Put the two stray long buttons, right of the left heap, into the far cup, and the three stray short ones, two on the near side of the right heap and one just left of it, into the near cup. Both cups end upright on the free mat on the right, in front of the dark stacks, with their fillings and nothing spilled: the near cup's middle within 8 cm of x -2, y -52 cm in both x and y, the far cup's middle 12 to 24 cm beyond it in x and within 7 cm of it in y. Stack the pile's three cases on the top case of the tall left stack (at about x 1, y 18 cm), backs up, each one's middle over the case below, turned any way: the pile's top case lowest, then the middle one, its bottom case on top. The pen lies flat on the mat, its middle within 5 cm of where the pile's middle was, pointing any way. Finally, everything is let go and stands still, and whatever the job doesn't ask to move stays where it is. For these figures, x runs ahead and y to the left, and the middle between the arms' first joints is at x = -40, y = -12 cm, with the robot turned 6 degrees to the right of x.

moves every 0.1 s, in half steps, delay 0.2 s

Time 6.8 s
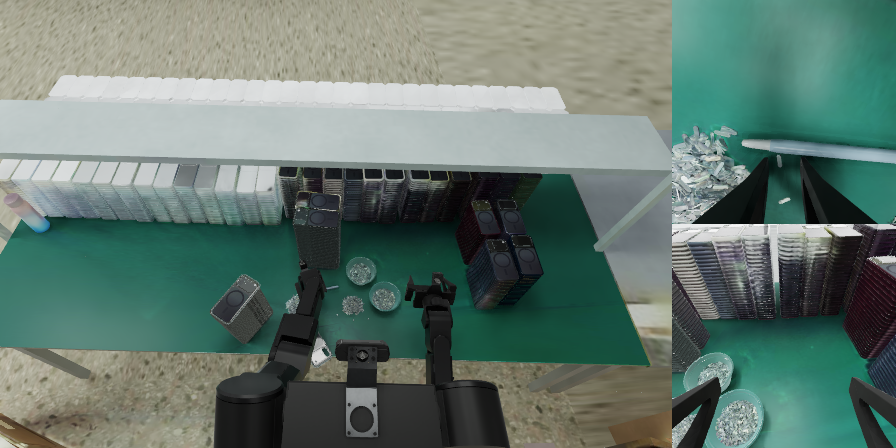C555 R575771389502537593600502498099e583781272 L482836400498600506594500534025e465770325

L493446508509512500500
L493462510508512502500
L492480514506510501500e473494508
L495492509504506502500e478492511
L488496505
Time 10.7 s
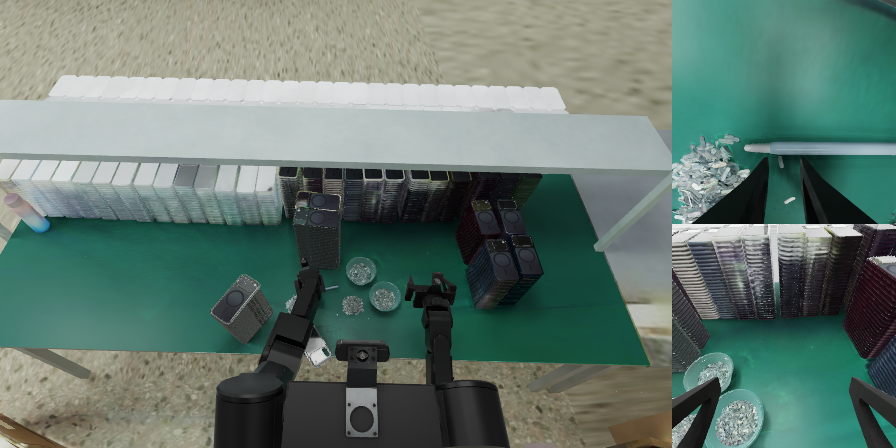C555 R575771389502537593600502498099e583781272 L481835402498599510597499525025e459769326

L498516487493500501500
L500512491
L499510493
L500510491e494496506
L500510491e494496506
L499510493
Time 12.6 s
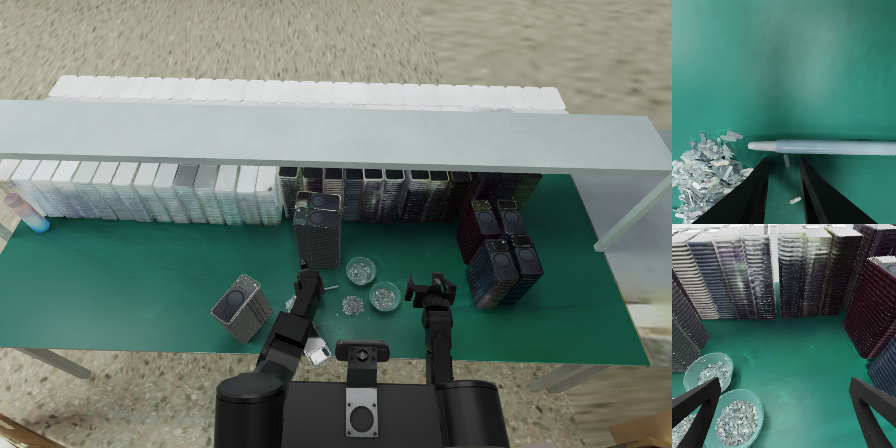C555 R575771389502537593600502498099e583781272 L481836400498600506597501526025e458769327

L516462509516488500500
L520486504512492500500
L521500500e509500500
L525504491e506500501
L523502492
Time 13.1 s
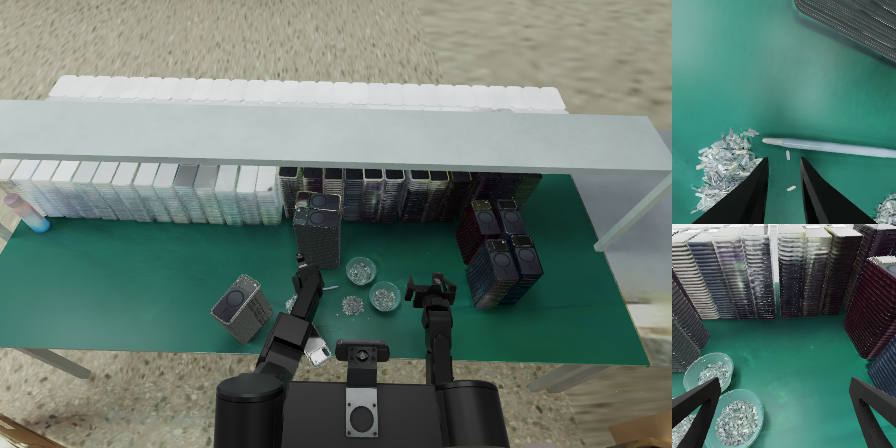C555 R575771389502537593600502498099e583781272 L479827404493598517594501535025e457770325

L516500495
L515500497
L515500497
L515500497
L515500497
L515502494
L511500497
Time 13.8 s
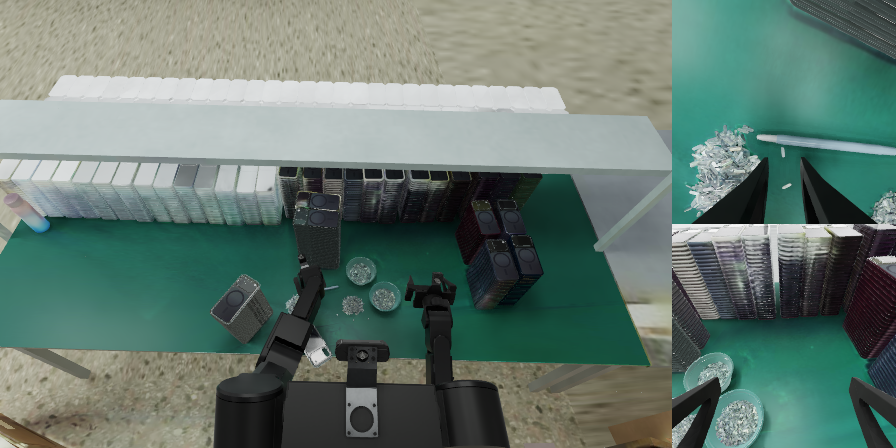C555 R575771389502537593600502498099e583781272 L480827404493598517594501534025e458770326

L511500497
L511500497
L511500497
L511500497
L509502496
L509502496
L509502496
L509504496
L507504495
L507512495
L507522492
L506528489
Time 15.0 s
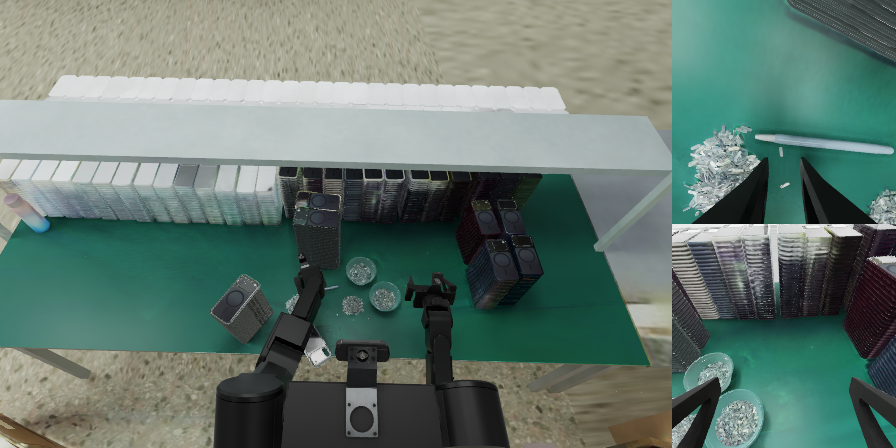C555 R575771389502537593600502498099e583781272 L481826404494598517594500535025e458770326

L503534486498500499500
L503532486
L502530483
L502526488
L501524489
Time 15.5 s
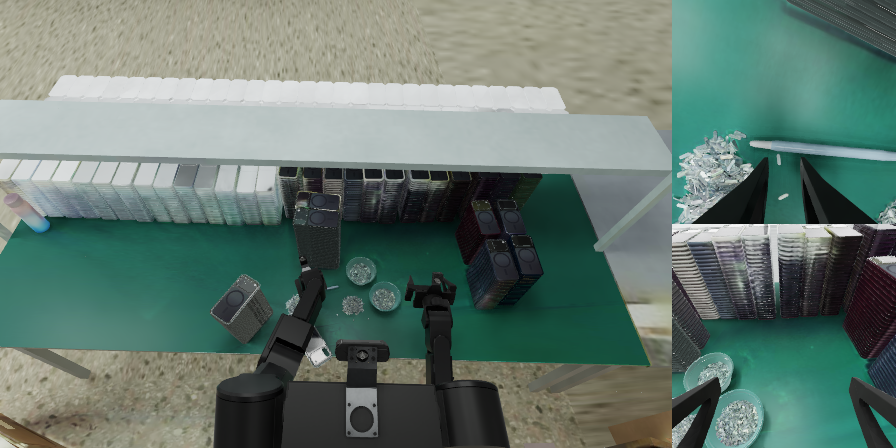C555 R575771389502537593600502498099e583781272 L481830404493598520594500533025e458770325

L500524487
L500522484494498499500e494498503
L500520484494498499500e493496505
L488516489495500504500
L479514493495498504500
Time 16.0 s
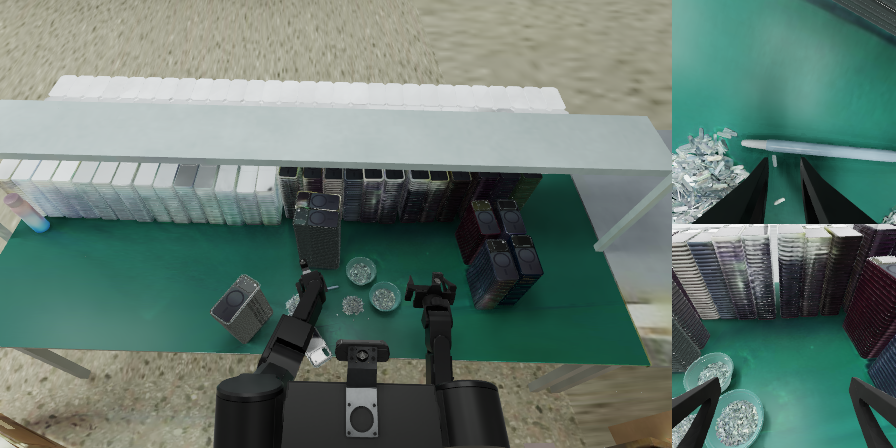C555 R575771389502537593600502498099e583781272 L483834402496598518594498534025e459770325

L477516492495498504500
L478512495
L483506498
L483506498
L482504499
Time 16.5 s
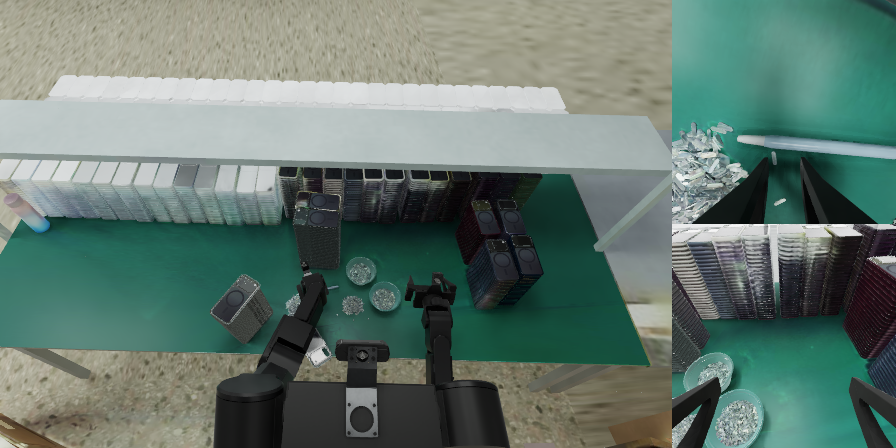C555 R575771389502537593600502498099e583781272 L483836401495599516594499534025e459770325

L482506499
L482504499
L483506498
L482504499
L483504498
L482504499
L482504499
L482504499
L482504499
L484480500496496500500
L486454501494492499500
L494444519496488498500
L508452527495486497500
L508472523496492498500
L509482521
L511498504
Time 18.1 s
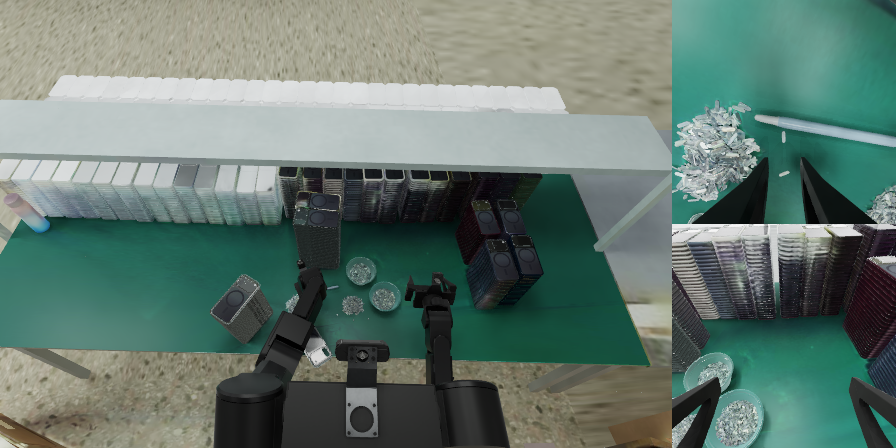C555 R575771389502537593600502498099e583781272 L482830399496600507591500542025e458769327

L511500501
L509500500
L509500500
L509500500
L509500500
L509498500
L509500500
hold
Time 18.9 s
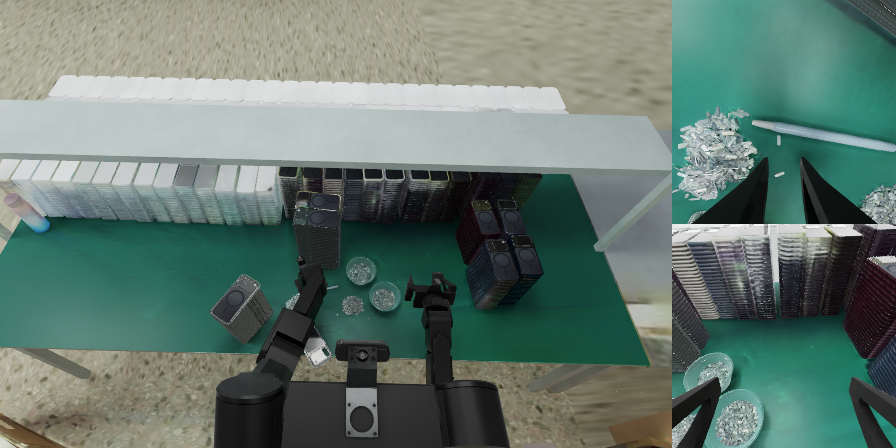C555 R575771389502537593600502498099e583781272 L482828401496600508591500542025e458768329

hold
hold
hold
hold
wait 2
L498498504
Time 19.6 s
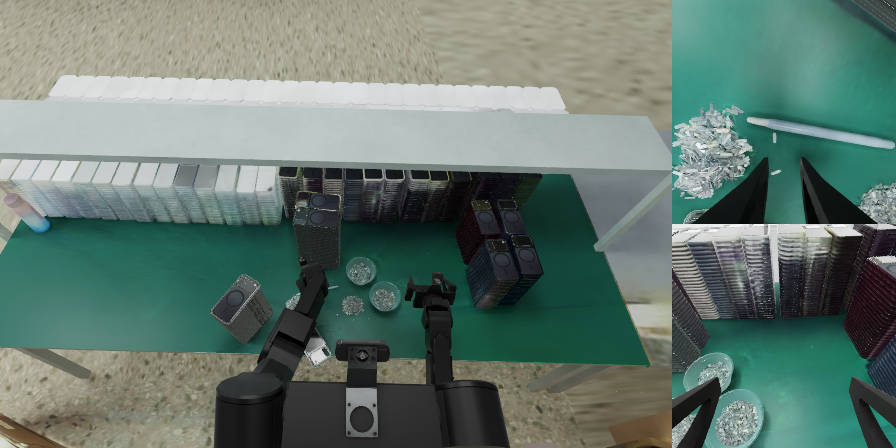C555 R575771389502537593600502498099e583781272 L483828401496600507591500542025e459768329

L496506503
L495514504
L495520502
L496520503502498496500
L496518503
L498518499
L499520497
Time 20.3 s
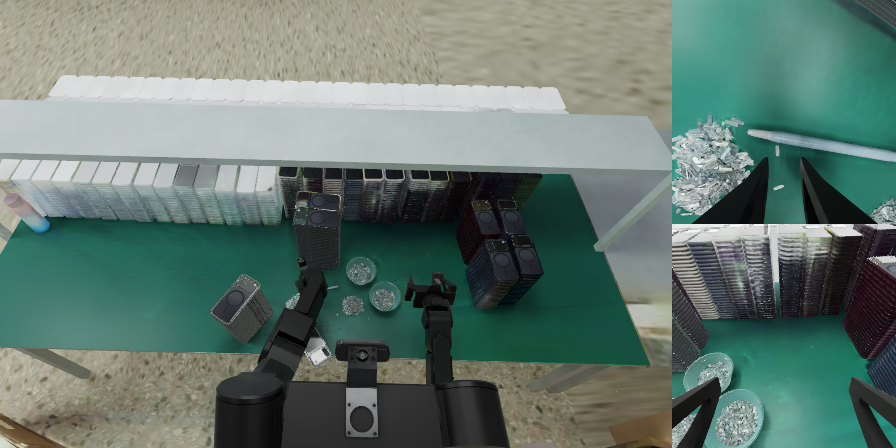C555 R575771389502537593600502498099e583781272 L482831402495599509591501542025e459768329

L499516497
L497510496e492494507
L497508496496498498500e489494508
L483506498
L478506499
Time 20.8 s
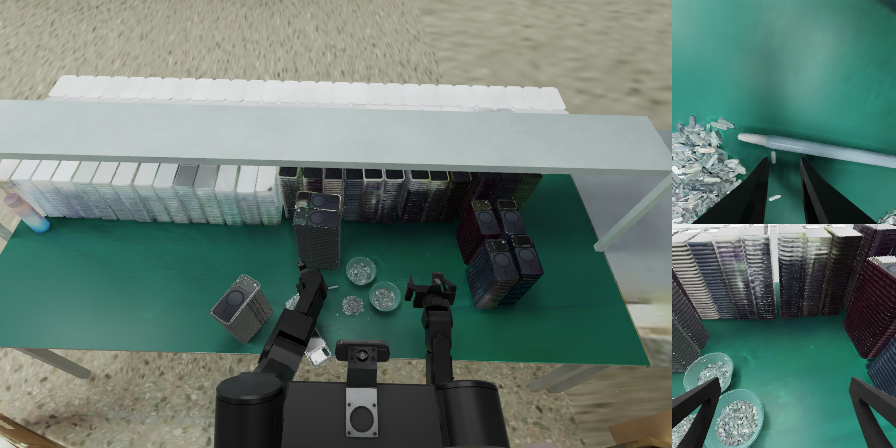C555 R575771389502537593600502498099e583781272 L483836401499600508590498543025e460768329

L478508495498498504500
L477512492495498504500
L479510493
L479510493
L481510492
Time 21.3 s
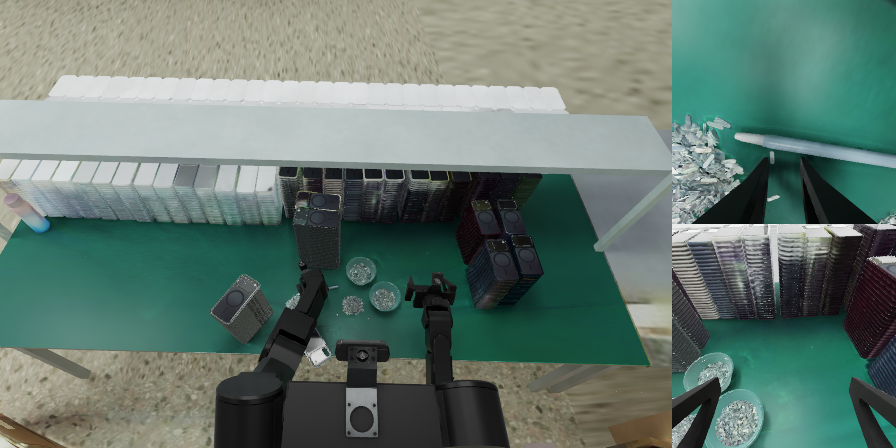C555 R575771389502537593600502498099e583781272 L484836401498600507591499542025e460767330

L481510492
L481510492
L481510492
L481508494
L481506497
L481506497
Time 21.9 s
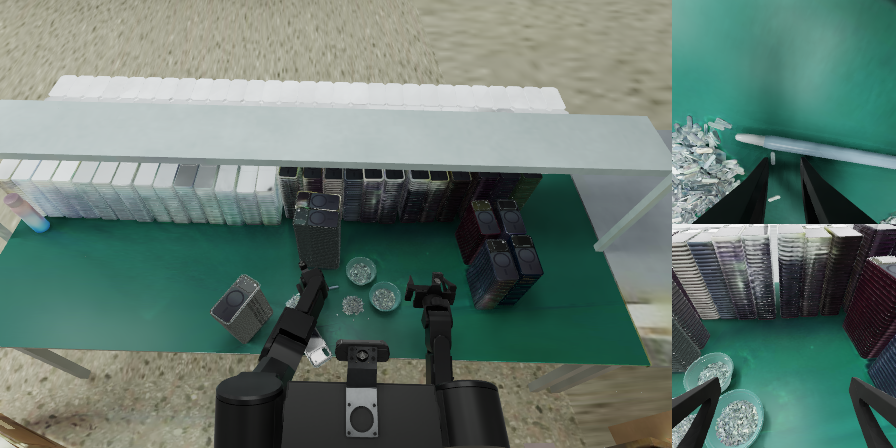C555 R575771389502537593600502498099e583781272 L483836401498600507591499542025e460767330

L481506497
L481506497
L480506498
L481506497
L481506497
L482504499
L482504499
L482504499
L481506497
L483504498499500502476
L482504499501500503476
L488502500502500501487
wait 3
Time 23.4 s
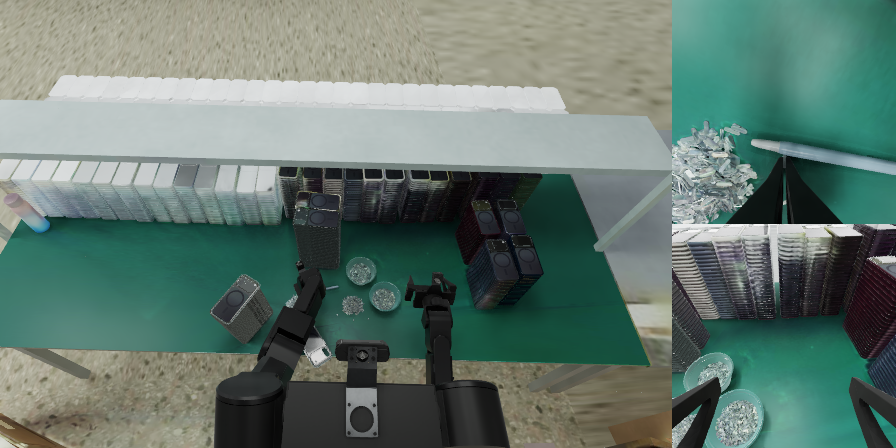C555 R575771389502537593600502498099e583781272 L481836401496600506590501543002e458767330

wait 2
L501476498503506499499
L501450498503508499499
L506410506514524499499
L516380513523540496499
L562392511528550495499
L603418504528552495499
L647456498523552495499
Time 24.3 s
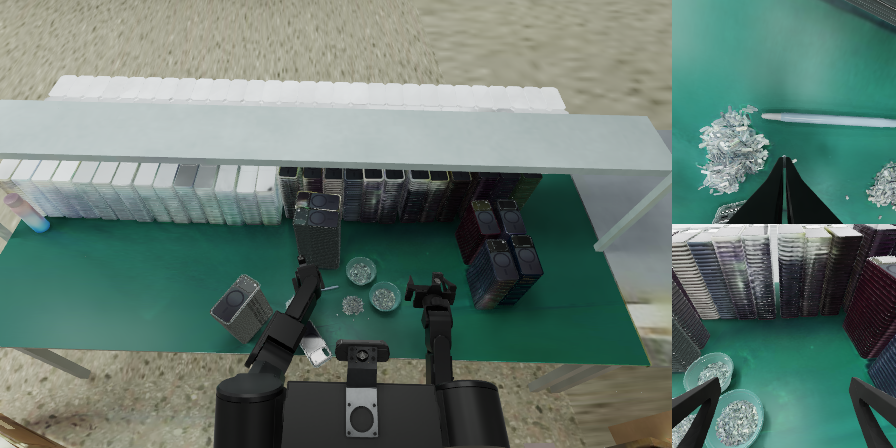C555 R575771389502537593600502498099e583781272 L481822400498599511596499526002e451768327

L666478500522552494499
L668488530518554492499e566478545
L650490563517552493499e567456573
L604488602519546499499
L591490613518542496499
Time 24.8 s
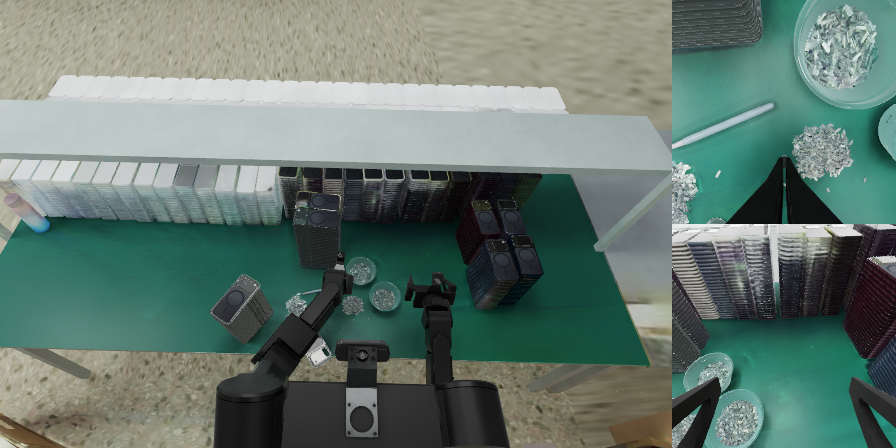C555 R575771389502537593600502498099e583781272 L511817403510595528598496480002e457766330

L563522580513538500499
L544548549510534503499
L522550519505524503499
L509542500500514504499
L515520490500508500499
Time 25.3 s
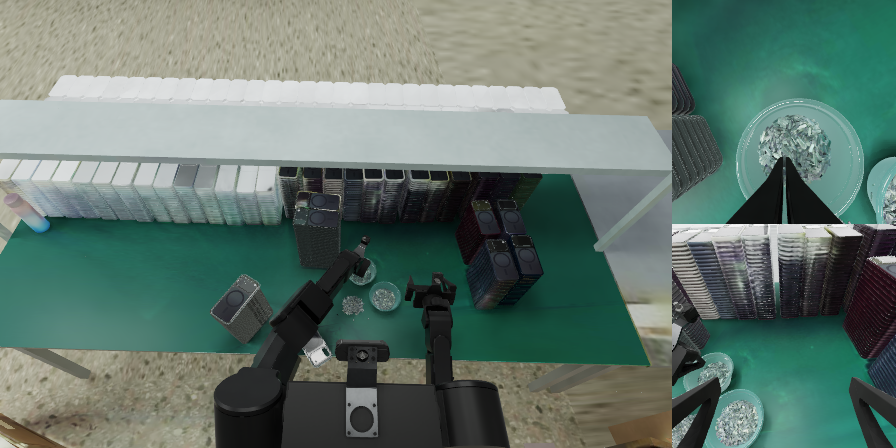C555 R575771389502537593600502498099e583781272 L526820425524589539585500447002e469751348

L526508485498504499499
L536496488499506497499
L536490492500506496499
L534486496502506496499
L534486496
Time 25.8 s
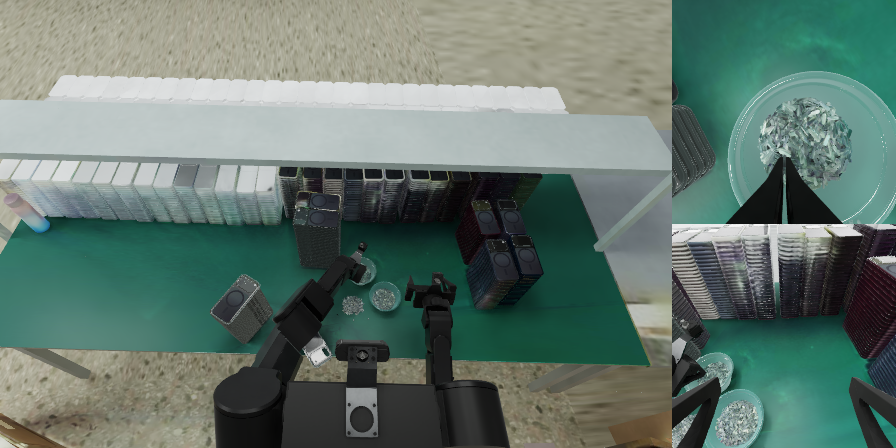C555 R575771389502537593600502498099e583781272 L523827423523590536583501445002e471749349

L533484498
L533486498
L532486499
L532484499
L533486498
L534486496
L531486497
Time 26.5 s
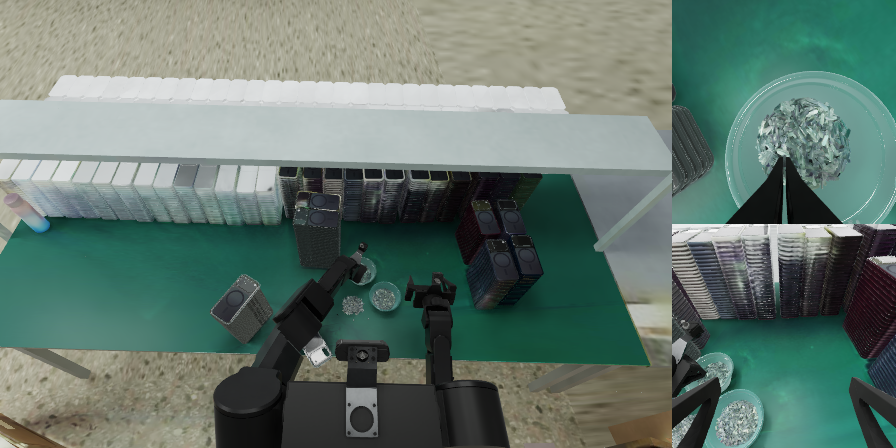C555 R575771389502537593600502498099e583781272 L523827423523590536583501445002e471749349

L533486498
L532486499
L529486497
L524490497501502498499
L526488498
L526488498
L529486497
L529488497
L529488497
L529488497
L529488497502504496499
L529488497502504496499
L533486498502506496499
L536484497502506496499
L535484499502504496499
L535484499502504496499
L536484497502506496499
L536486497502506496499
L535484499502504496499
L534486496
L537486495502504496499
L536484497502506496499
L536484497502506496499
L535484499502504496499
L535484499502504496499
L536484497502506496499
L536484497502506496499
L536484497502504496499
L530486498
L526490498
L525488500
L525488500
L523488499
L524490497
L526488498
L525486500
L525486500
L525486500
L530484500
L534484500
L535484499
L534486496502504496499
L529488497
L525486500
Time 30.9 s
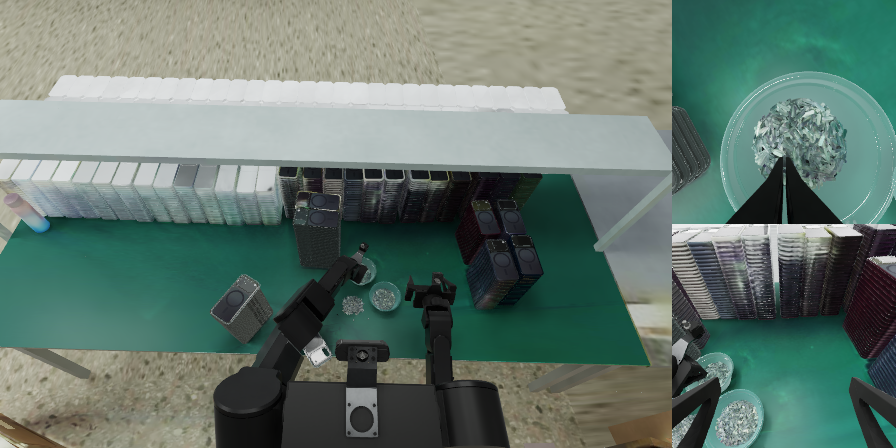C555 R575771389502537593600502498099e583781272 L524827423523590536583501445002e472749349

L525488500
L526488498
L525488500
L525488500
L524488497
L525490496
L525488500
L523488499
L523490499
L523488499
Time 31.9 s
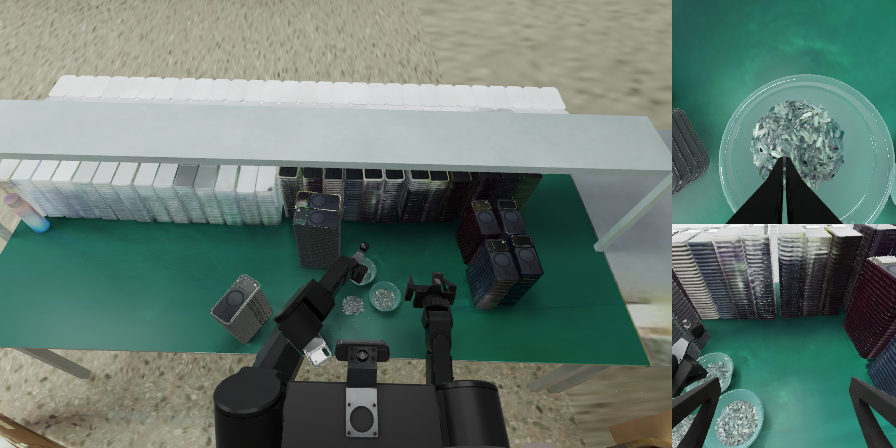C555 R575771389502537593600502498099e583781272 L525827423524590536583501444002e472749349

L523490499
L523490499
L523490499501504498525
L524490497501504498525
L523492496501504498519
L523492496
L523490499
L523490499
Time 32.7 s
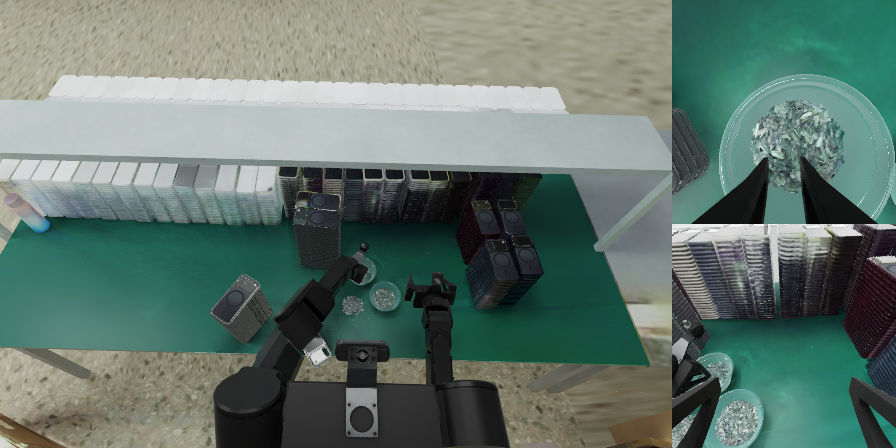C555 R575771389502537593600502498099e583781272 L525827423524590536583500444025e472749349

L523492496
L523470495
L523444496498502499500
L512414482497504501500
L482412463490502506500
L451442430491502504500
L441466408492502502500
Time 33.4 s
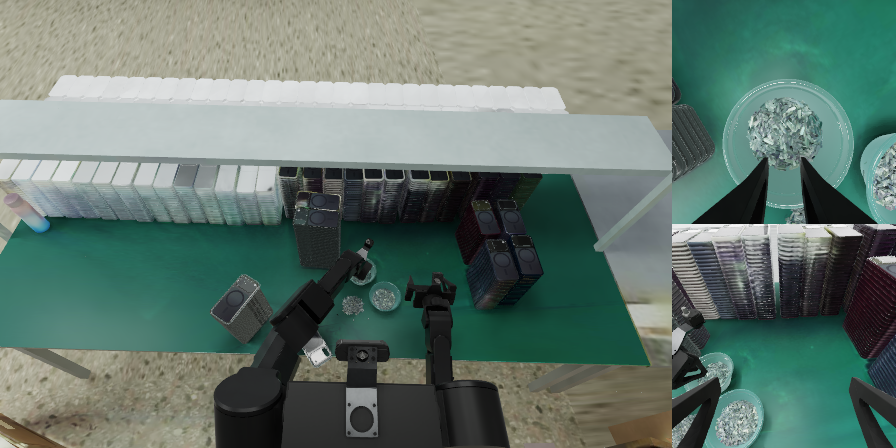C555 R575771389502537593600502498099e583781272 L527819421520593531582501443025e469750348

L415490413489504503500
L395496434487504507500
L391518457488500509500
L401544460489498508500
L430570453485500506500
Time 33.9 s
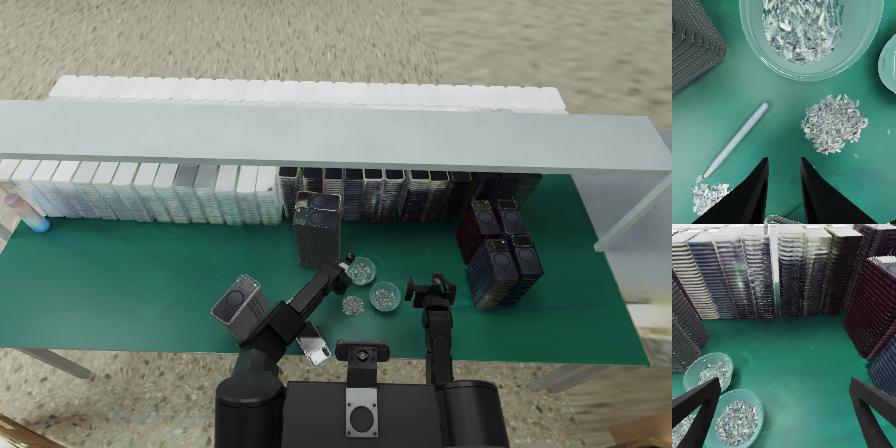C555 R575771389502537593600502498099e583781272 L504815401510598517582501442025e446760335

L445578454485500506500e473506478
L462556473490498506500
L472538480494500506500
L489520487
L493512487
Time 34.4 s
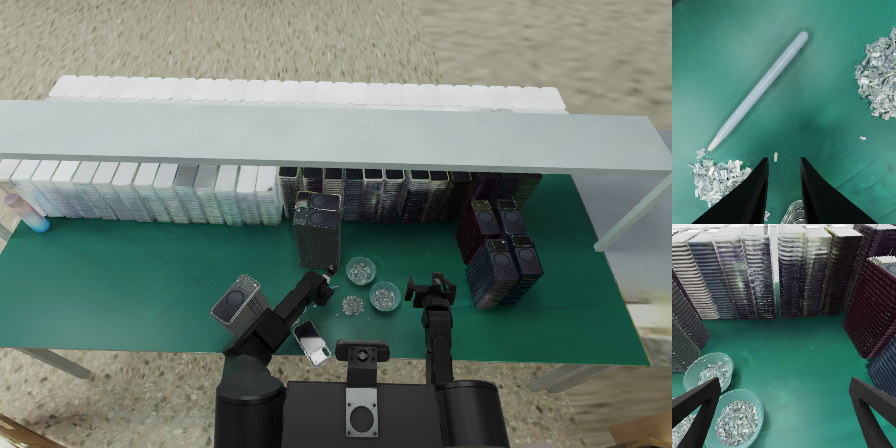C555 R575771389502537593600502498099e583781272 L490827394506599509582501443025e438761331

L493506492
L495504493
L495504493
L495504493
L495504493
L495504493
L498504495
hold
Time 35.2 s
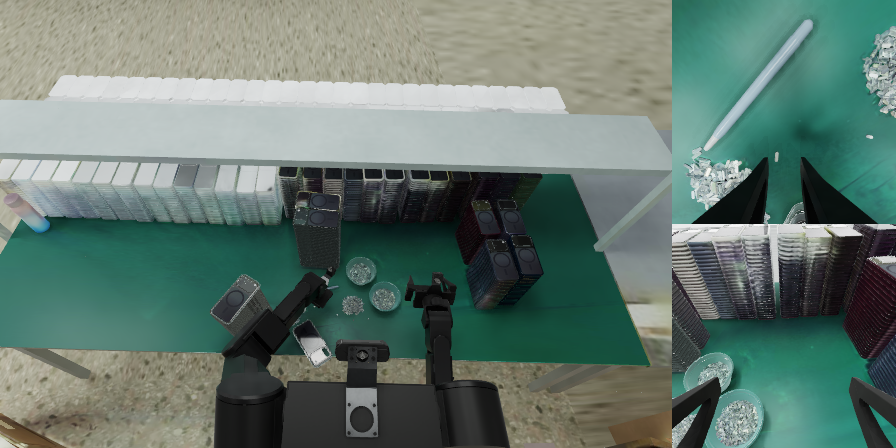C555 R575771389502537593600502498099e583781272 L489829393505600508582501443025e437762330

hold
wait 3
L500506500
L496512498
L495518497501500498500
L493522496
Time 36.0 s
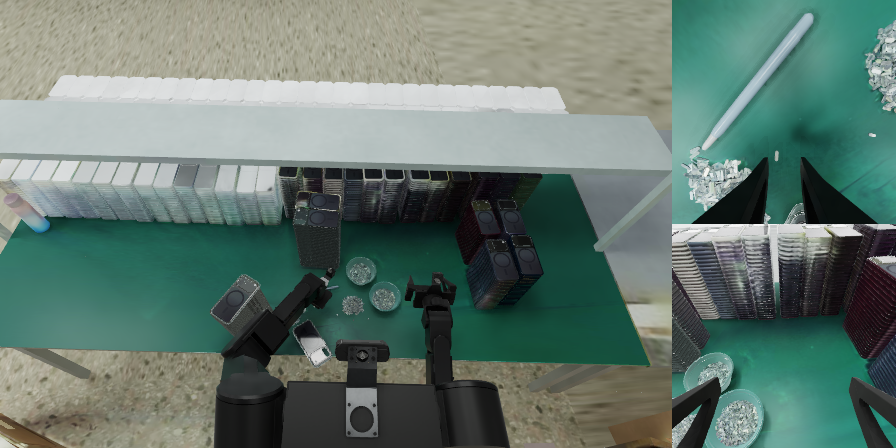C555 R575771389502537593600502498099e583781272 L488830393505600508582501443025e437762330

L489522494
L489518496
L489516496
L487516495496498503500
L485514494
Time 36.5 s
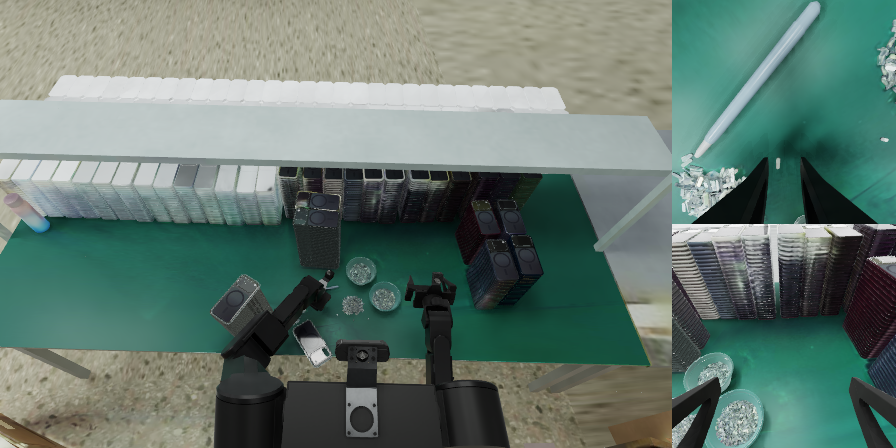C555 R575771389502537593600502498099e583781272 L488833392506599509582500443025e437762330

L486512497
L487510495498498504500
L484512496495496504500
L486510497
L491508500
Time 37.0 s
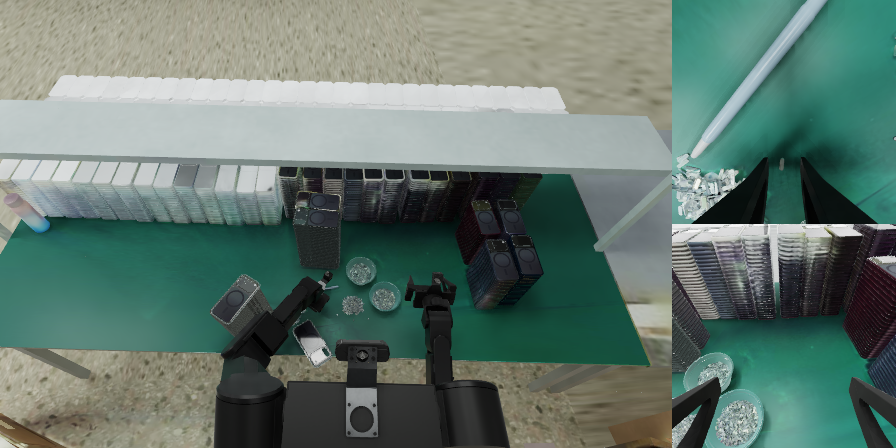C555 R575771389502537593600502498099e583781272 L486836392505600508582500443025e437762329

L493504501
L493504501
L493504501
L493504501
L493504501
L493504501
L493504501
L493504501
L493504501
L493504501
L493504501
L493504501
L493504501
L491506500
L488508498
L488510498
L488508498
L488508498
L488508498
L488508498
L488508498
L488508498
L488508498
L488508498
L488508498
L488508498
L488508498
L488508498
L489508499498498504475
L492506498499498502475
L497506494497500501487
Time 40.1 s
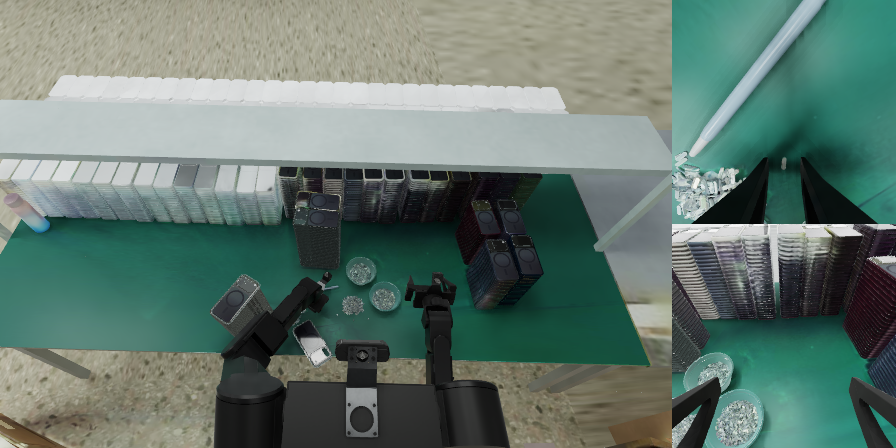C555 R575771389502537593600502498099e583781272 L485836392505600507582500443019e437762329

L501504494
L505482498501500498500
L511462501
L537430520509502491499
L562408541517504486499
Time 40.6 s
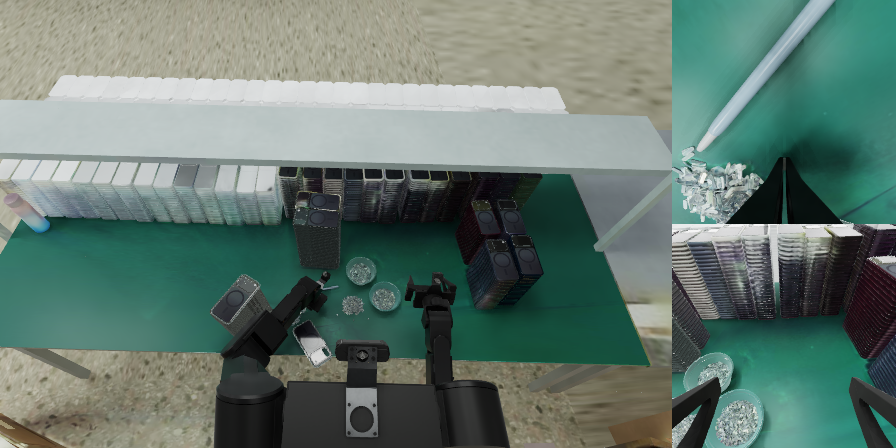C555 R575771389502537593600502498099e583781272 L484836391502600505583501444002e437762330

L587396554520504484499
L603392561523502483499
L637408566525504479499
L661434556525506479499
L642464566521504482499
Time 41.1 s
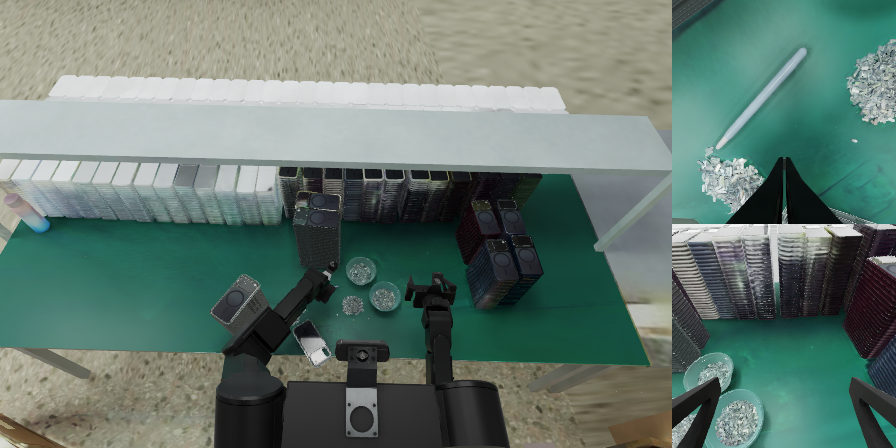C555 R575771389502537593600502498099e583781272 L491823396506599512583501445002e437761331

L613482582518502485499
L572498589516500491499
L558508582515500492499
L546528557510500494499
L541538543509500496499
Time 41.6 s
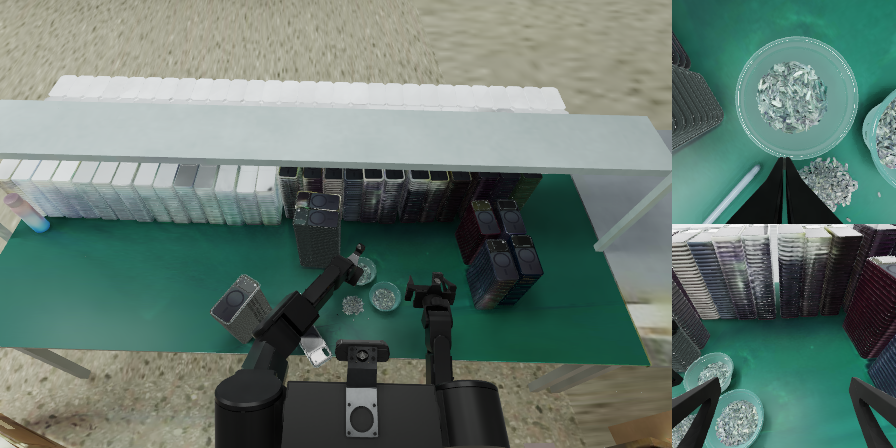C555 R575771389502537593600502498099e583781272 L520817415522592531583500444002e458756343

L533528527505502498499
L526516514503502499499
L523506503
L522508489500502500499
L529500488
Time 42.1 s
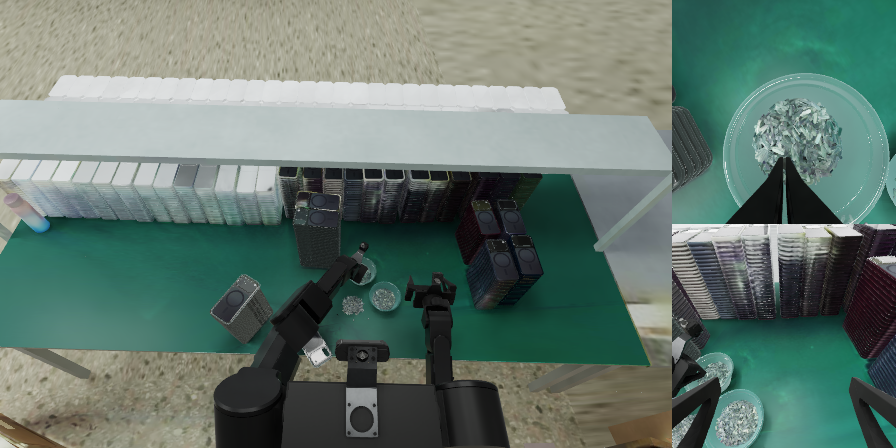C555 R575771389502537593600502498099e583781272 L524826423524590536583500444002e470750349

L531490497
L531488497502504496499
L530486498502504496499
L530486498502504496499
L530486498502504496499
L530486498502504496499
L531486501502504496499
L530486500502504496499
L525488500
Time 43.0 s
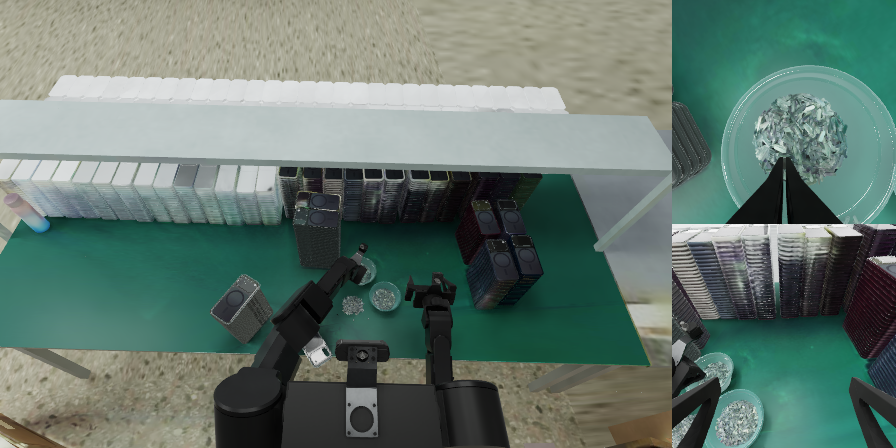C555 R575771389502537593600502498099e583781272 L524827422523590536583501445002e470750349

L520488502
L519488503
L519488503
L520488502
L518488501
L520488502
L519486503
L518486505
L520486504
L518488505
L519488503
L520488502
L520488502504502497525
L519488503504502497525
L519486503504504497519
